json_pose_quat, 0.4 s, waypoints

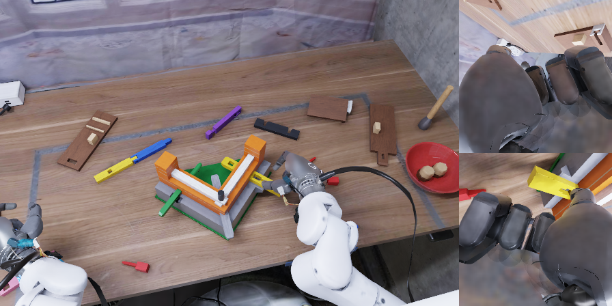R 469 -111 116, 36 36 -86, -67 74 4, 43, tips -34 -132 249, -33 -185 251, -8 -135 151, 11 -139 143, 32 -146 135. L 494 458 153, 82 -9 -56, 11 99 1, 26, tips -21 150 239, -20 183 240, 0 141 147, 18 145 139, 35 150 128. Camera 48 86 883, 55 -12 -83, -21 -98 0
{"right": {"position": [0.469, -0.111, 0.116], "rotation": [0.238, -0.340, 0.903, 0.110], "gripper": 0.043, "thumb": [-0.034, -0.132, 0.249], "index": [-0.033, -0.185, 0.251], "middle": [-0.008, -0.135, 0.151], "ring": [0.011, -0.139, 0.143], "little": [0.032, -0.146, 0.135]}, "left": {"position": [0.494, 0.458, 0.153], "rotation": [0.469, 0.053, 0.882, -0.021], "gripper": 0.026, "thumb": [-0.021, 0.150, 0.239], "index": [-0.020, 0.183, 0.240], "middle": [0.000, 0.141, 0.147], "ring": [0.018, 0.145, 0.139], "little": [0.035, 0.150, 0.128]}}

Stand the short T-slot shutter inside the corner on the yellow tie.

{"right": {"rotation": [0.238, -0.341, 0.903, 0.109], "gripper": 0.046, "index": [-0.033, -0.184, 0.251]}, "left": {"position": [0.485, 0.507, 0.141], "rotation": [0.443, -0.004, 0.896, -0.004], "gripper": 0.025, "thumb": [-0.021, 0.149, 0.240], "index": [-0.020, 0.182, 0.240], "ring": [0.018, 0.145, 0.138]}}
